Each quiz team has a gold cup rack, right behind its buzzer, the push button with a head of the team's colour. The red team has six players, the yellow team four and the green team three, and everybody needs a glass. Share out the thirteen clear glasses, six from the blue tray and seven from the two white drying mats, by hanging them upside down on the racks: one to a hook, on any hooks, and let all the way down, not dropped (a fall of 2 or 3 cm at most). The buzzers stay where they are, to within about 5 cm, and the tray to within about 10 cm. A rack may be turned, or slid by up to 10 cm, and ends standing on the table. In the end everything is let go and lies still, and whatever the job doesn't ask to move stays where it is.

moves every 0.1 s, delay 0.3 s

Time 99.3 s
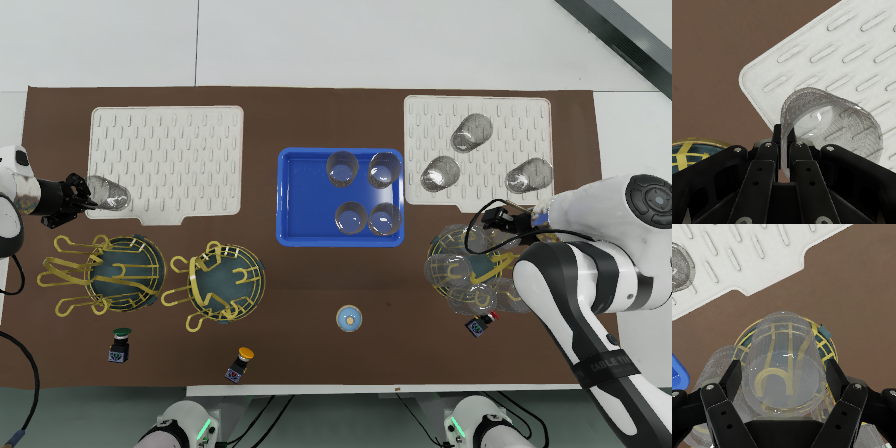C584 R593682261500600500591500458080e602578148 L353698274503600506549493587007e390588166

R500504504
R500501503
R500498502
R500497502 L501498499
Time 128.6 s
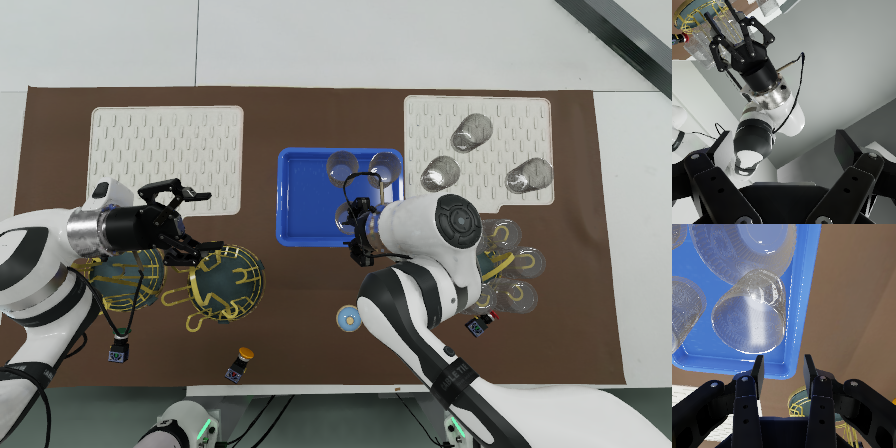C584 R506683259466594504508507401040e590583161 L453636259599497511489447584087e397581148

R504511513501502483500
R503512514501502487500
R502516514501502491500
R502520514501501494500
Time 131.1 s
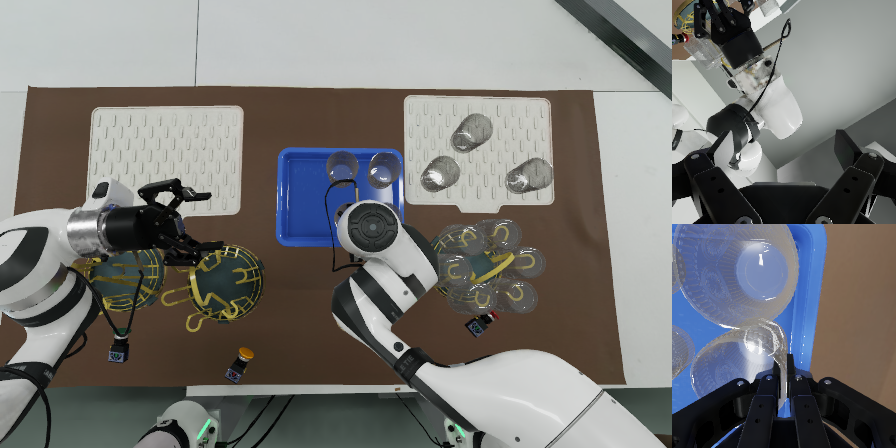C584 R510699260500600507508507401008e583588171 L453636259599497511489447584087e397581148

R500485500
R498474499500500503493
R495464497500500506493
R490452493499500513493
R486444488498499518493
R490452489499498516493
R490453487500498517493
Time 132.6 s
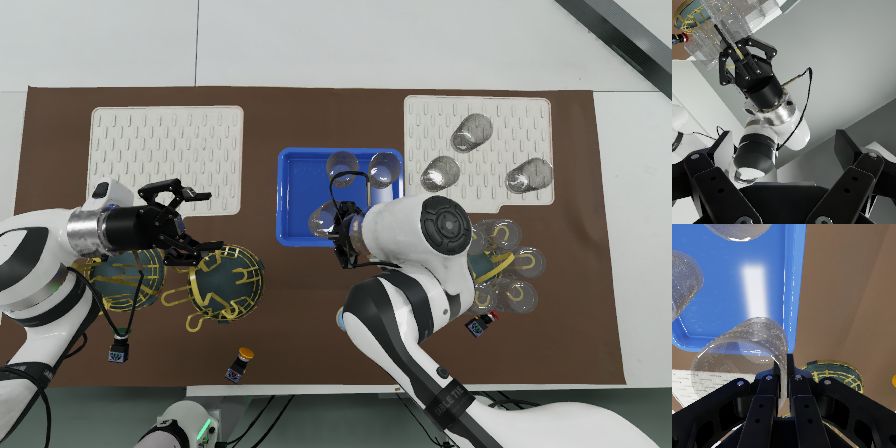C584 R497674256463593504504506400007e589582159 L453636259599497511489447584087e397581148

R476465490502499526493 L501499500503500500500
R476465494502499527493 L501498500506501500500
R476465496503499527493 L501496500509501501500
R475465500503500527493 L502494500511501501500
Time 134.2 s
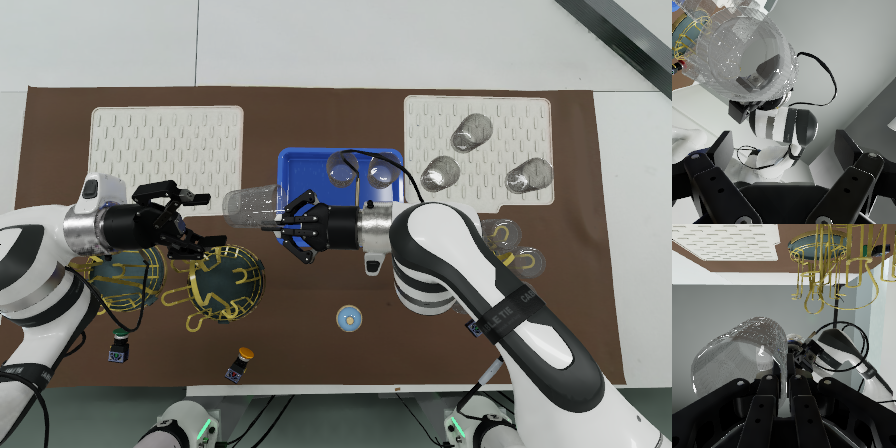C584 R467646258403524502498502400007e588584165 L455632259600497509492424565087e397580146

R494471511504501512493 L502495500512504504500
R496472509504501510493 L501499503510504504500
R497472507504501509493 L501503507508504504500
R498473507504501509493 L500509513505504503500
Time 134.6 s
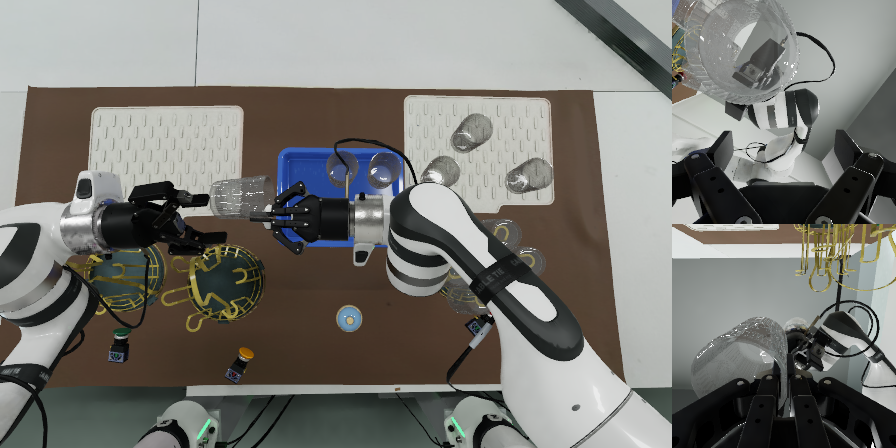C584 R462644261400509501499500400007e587588172 L456629259600497509493416554087e397580146

R498474507504501509493 L499515519503504503500
R499480506503501507493 L499519524502504503500
R500488505502501504493 L498519525502504503500
R499495502 L498518523502504503500
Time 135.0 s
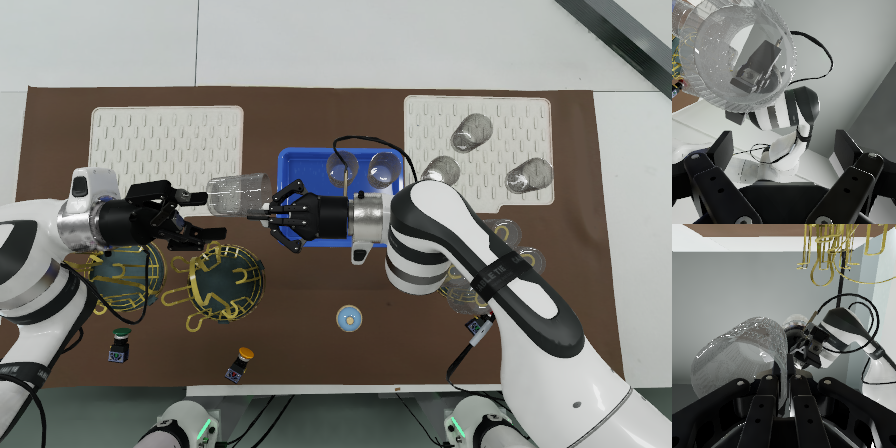C584 R461641262400505501499501400007e587588172 L456628260600497509493413548087e397580147

L499514518502504503500
R498501499 L499511514502504503500
R499502499 L499509512502504503500
L499509511502504503500
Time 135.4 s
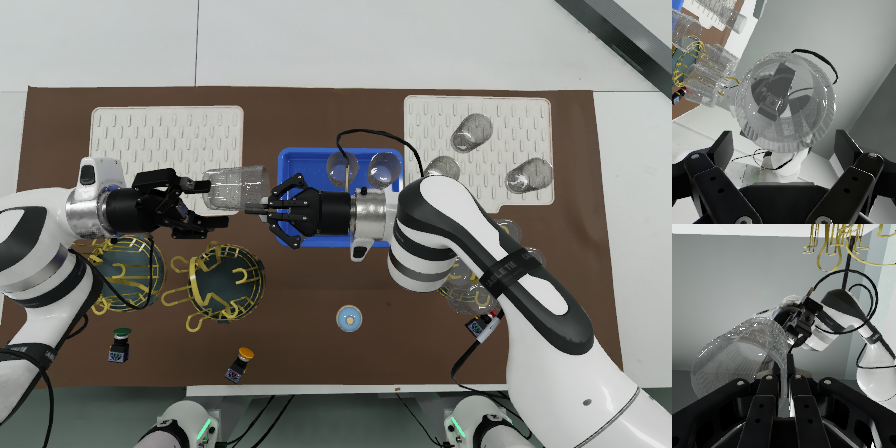C584 R461637264400500502498503400007e587588173 L455632265600497509494413548087e397582152

L499510511502504503500
L499511511502504503500
L499510509502504503500
L499509507502504503500
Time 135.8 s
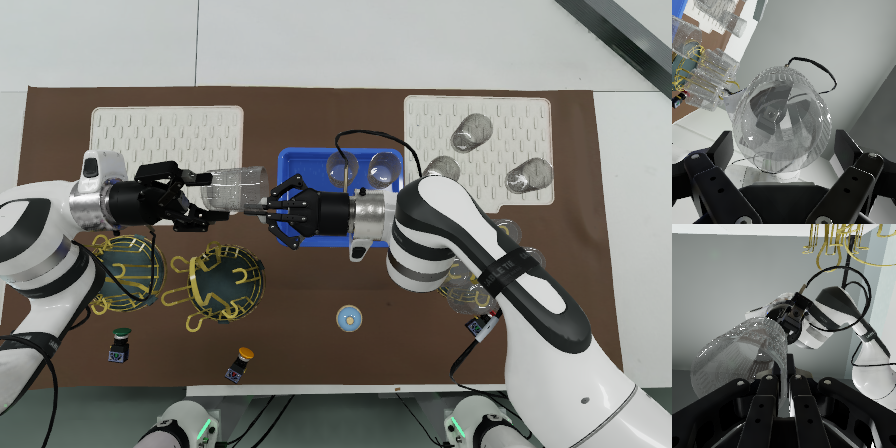C584 R461637263400500502498503400007e587589173 L455633269600497509494413548087e396583156

L499507505502504503500
L499506503502504503500
L499505503501503502500
L500503501
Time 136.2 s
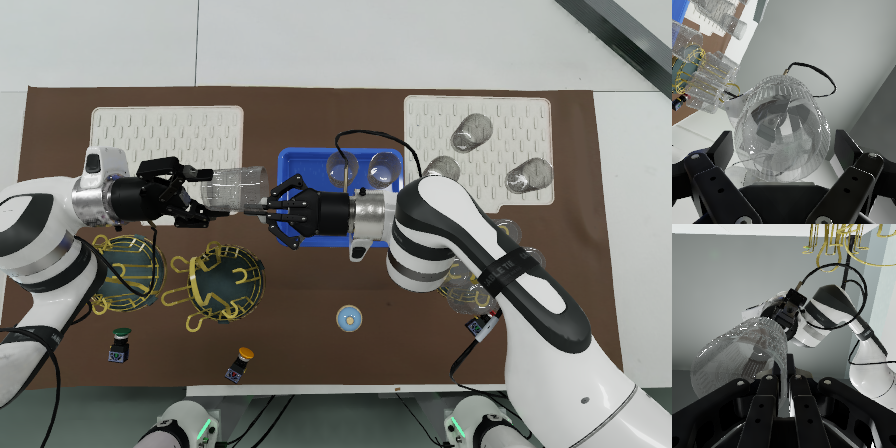C584 R461637263400500502498503400007e587589173 L455635271600498508494412548087e396584158

hold
L500500498
L499499498
L499499498
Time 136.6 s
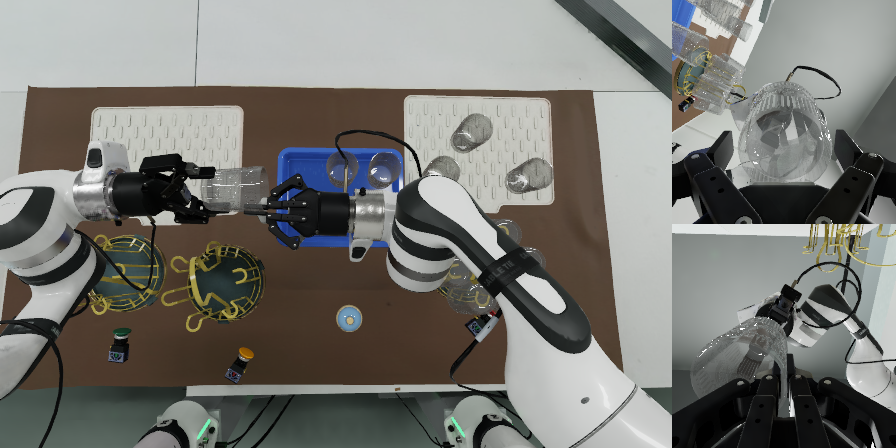C584 R461637263400500502498503400007e587589173 L455636272600500507497412547087e396585160

L499499498
hold
hold
L501500499
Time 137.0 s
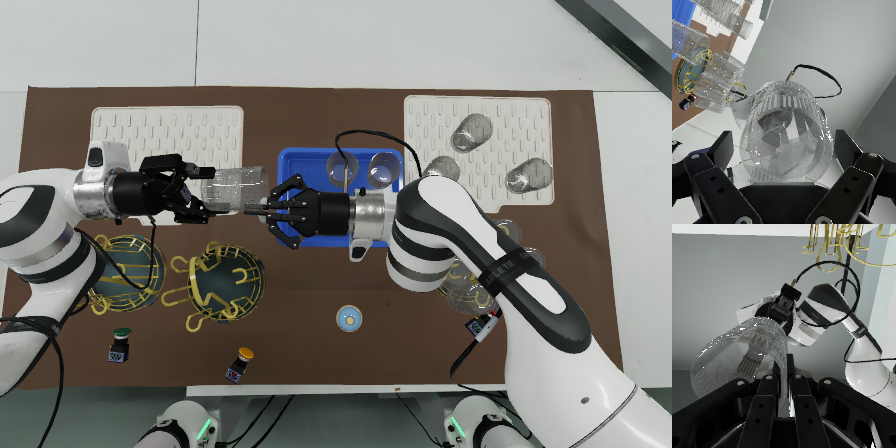C584 R461637263400500502498503400007e587589173 L454636272600500505497412547087e396585161

L501499499
hold
hold
hold
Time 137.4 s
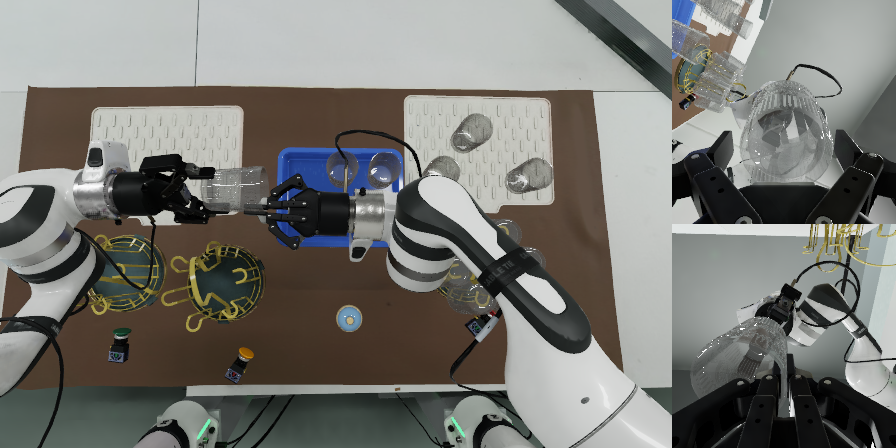C584 R461637263400500502498503400007e587589173 L454636272600500505497412547087e396585161

L500499499500500500460
L500499499500500500460
L500499499500500500460
L500500499500500500460
L501500499500500500460
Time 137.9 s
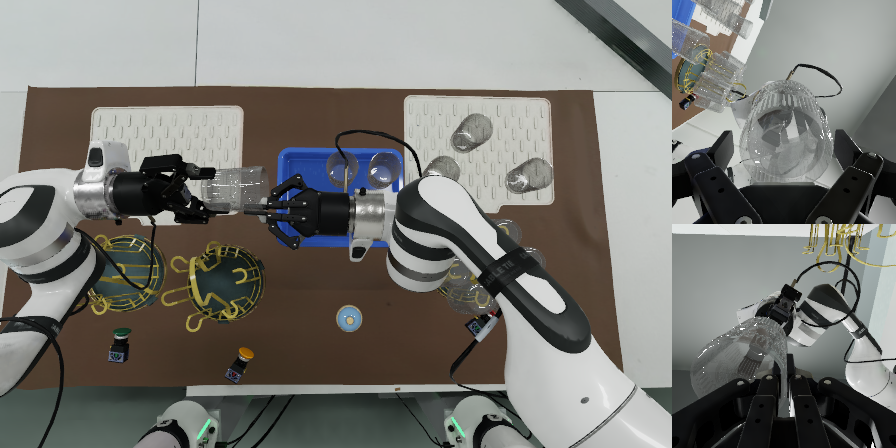C584 R461637263400500502498503400007e587589173 L455636272600500505497412547087e396585161

L501500499500500500460
R501499500500500500533 L501500499500500500460
R501499500500500500533
R504499500500500500533 L499500499
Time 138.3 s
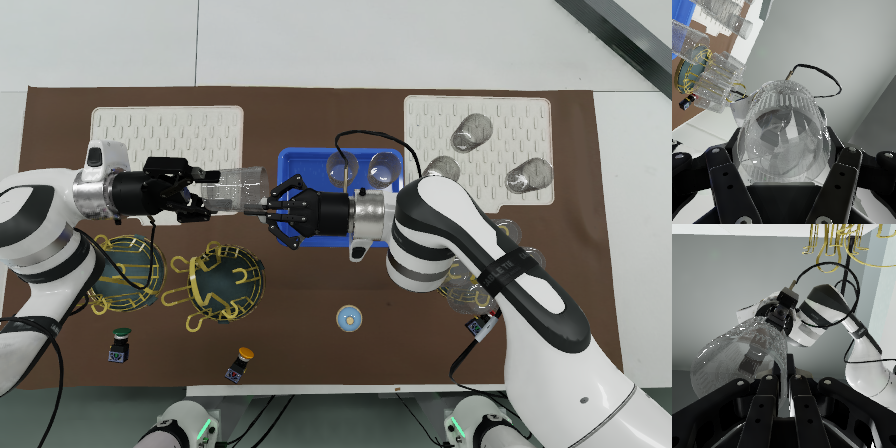C584 R461637263400500502498503400007e587589173 L454636272600500505497412547069e396585161

R508501500500500500522 L496499499
R515504499499500500510 L491499499
R521505498 L487499500
R527508497499499498500 L481498497500500502490
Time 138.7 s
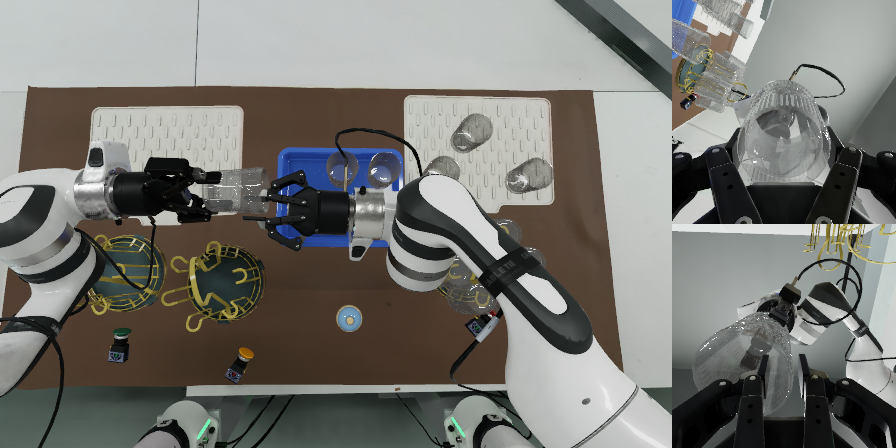C584 R461636264400500502498504400035e587588173 L455636272600500505498412547069e396585161

R533511497498499496500 L476498494500500505490
R537518498498499491500 L468498487500500511490
R539524499497498487500 L462496480499499517490
R538529501496498484500 L458494475498498520490
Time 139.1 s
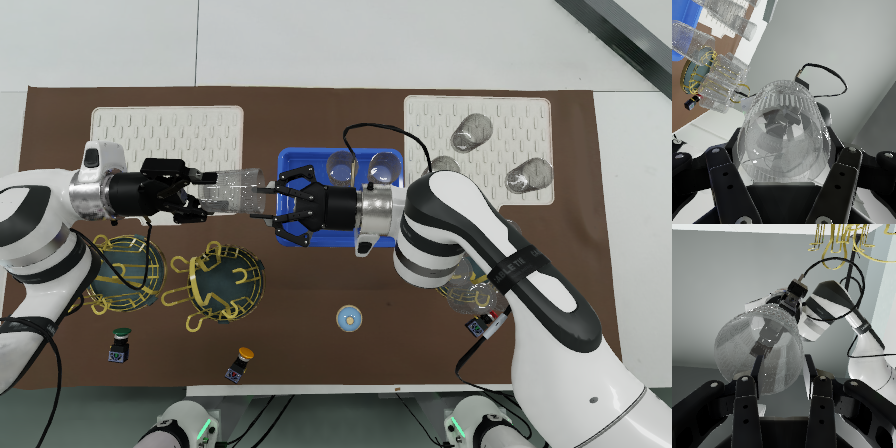C584 R464635266400499503496505400040e588588173 L452638271600502505499412547069e395585160

R535533502496498483500 L458493473497497522490
R527530500496499486500 L469493478498496517490
R523533502496499485500 L471496477498496517490
R522535504496499484500 L470501475498496519490
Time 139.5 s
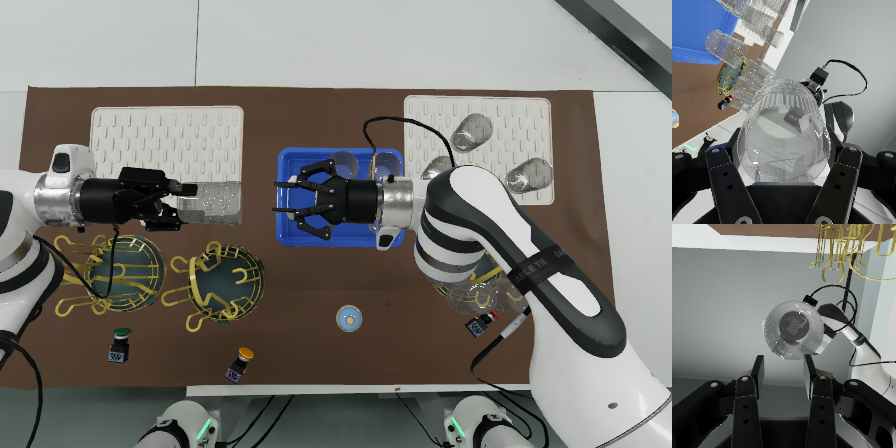C584 R473639270400509503497505400040e590587171 L441639266598519503516413547069e394583155

R518530503497500486500 L475502480497496515490
R519530507497500486500 L472500479498495516490
R519531510497500485500 L469501476498495518490
R516527509497500487500 L474501481498496515490
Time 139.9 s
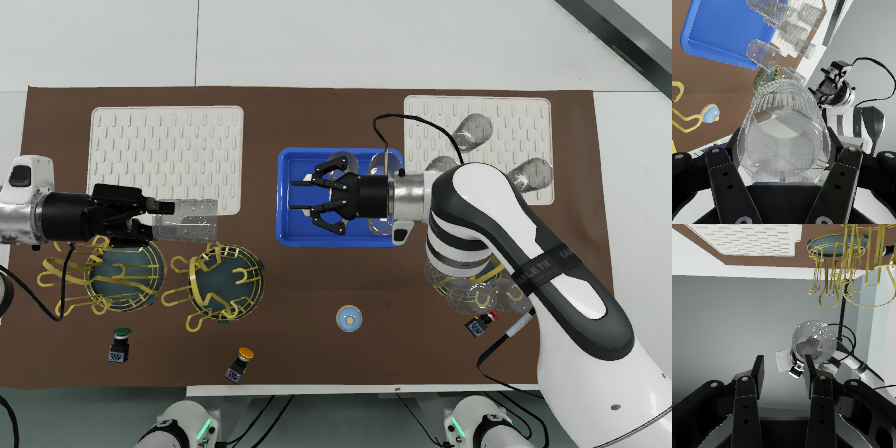C584 R479646272402521503498504400040e591587171 L432639258592538503533418548069e395580145

R516529512497500487500 L472499478498495517490
R517533513497499485500 L469500476498495519490
R513531512496499487500 L475500481499495515490
R513533515496500487500 L473499479499495516490
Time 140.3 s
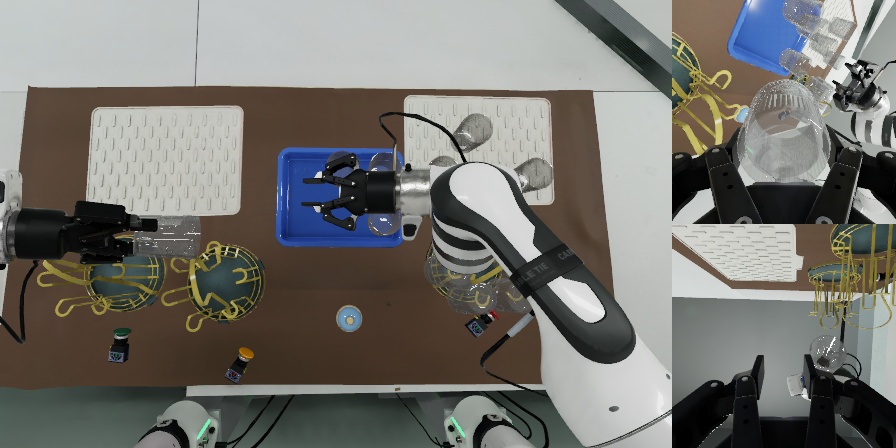C584 R484651275405532504498504400040e591587171 L424640251584554503546426549069e396579136

R513537517496500486500 L470501477499496519490
R511534514497500488500 L475501482499496516490
R512535516497500487500 L474500480500495517490
R514537517497500485500 L471501477500495520490
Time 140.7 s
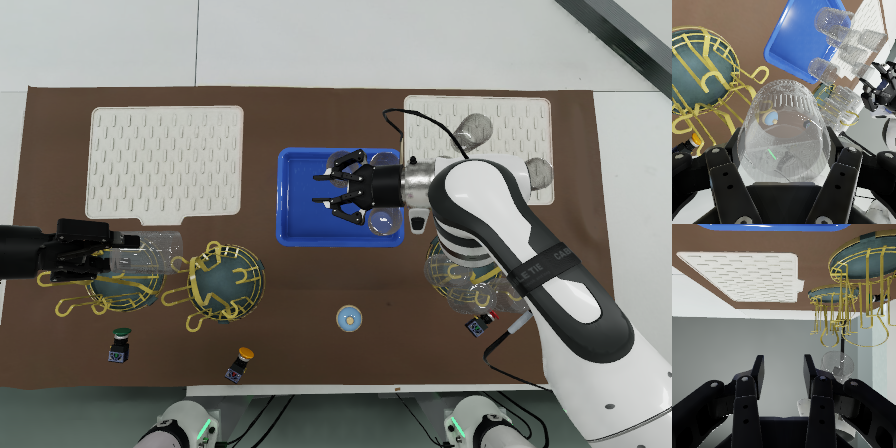C584 R489656278410542503498503400040e591588173 L415641244574568502558436551069e397578129

R511532515497500487500 L477502481500496517490
R512533516497500487500 L475500479500496518490
R514536517497500486500 L472501477500496520490
R512533515497500488500 L476502482501495517490
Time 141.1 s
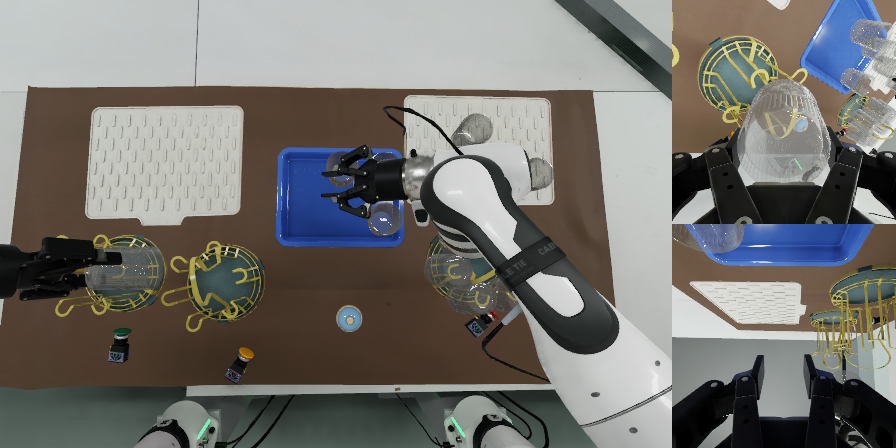C584 R493663281415553503498503400040e591589175 L406642237560580501568448552069e399578122

R513534516497500487500 L474501480501495518490
R514535517497500485500 L471502478501495520490
R512531515497501487500 L476502482501496517490
R510529514497501488500 L477501482501496517490
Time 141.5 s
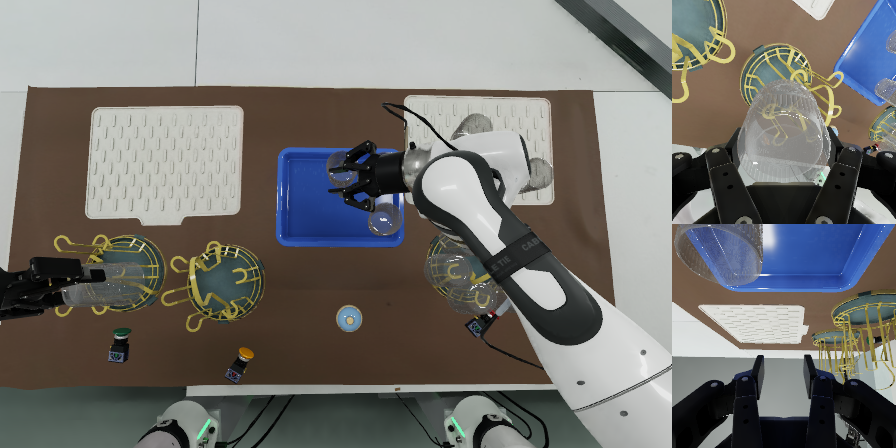C584 R497668285421561503499503400040e590591178 L398643230545589500576462553069e401579115

R509527512497501489500 L478501483501496517490
R509526511497501489500 L478501485501496517490
R507523509498500491500 L484500490502496513490
R506521508498500493500 L486500491502496512490
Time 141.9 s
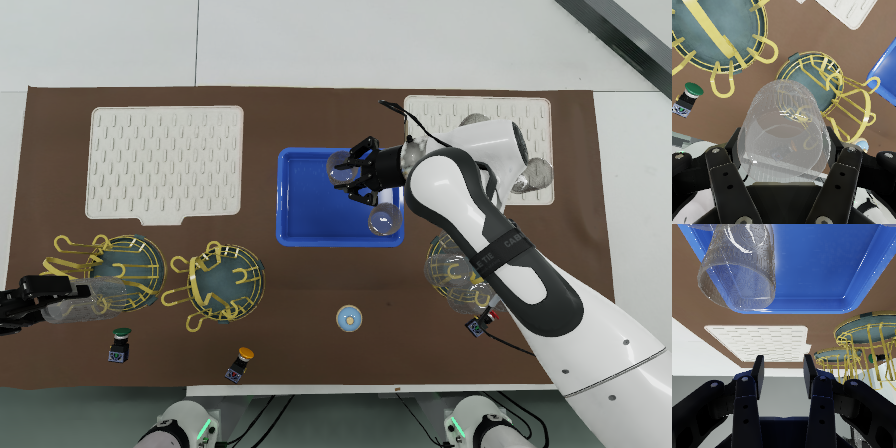C584 R500673288428569502499502400040e588593180 L390644223530595499581475554069e404580109

R506520506498500494500 L487501493502496512490
R506519506498501494500 L488501493502497512490
R506519505497501494500 L490500495502497511490
R505518505497501494500 L491499495502497510490
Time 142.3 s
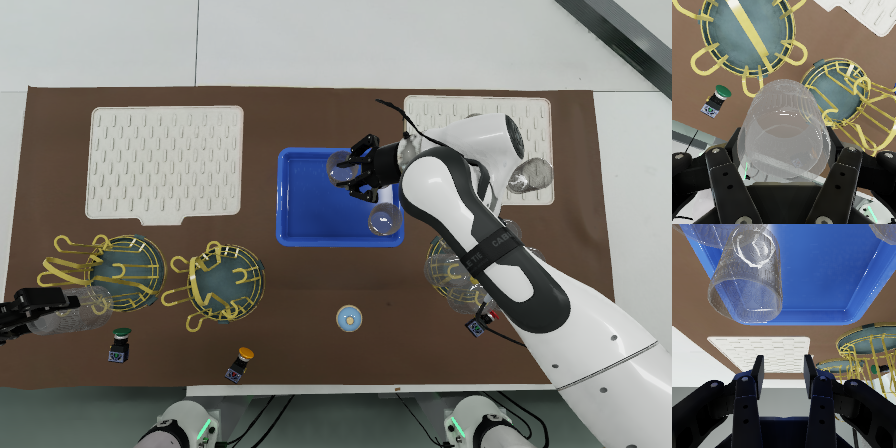C584 R501675290432573502499502400040e587594182 L385644219518598498583486554069e407582105

R505517504498500495500 L492499497502497508490
R504517504498500495500 L492499497502497508490
R505517503498500495500 L491499497502497509490
R505516503498500496500 L492499498502497508490
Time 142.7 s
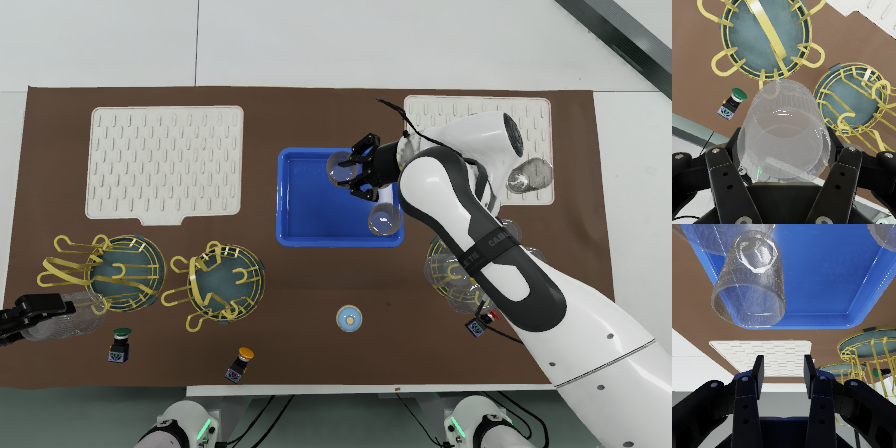C584 R502676290433574502498501400040e587595182 L383645216510599498584493554069e408582103

R504516503498500496500 L494498499503497507490
R503514503498500497500 L496498500503497505490
R502510502 L497498501503497504490
R500504501 L497498502502497504490
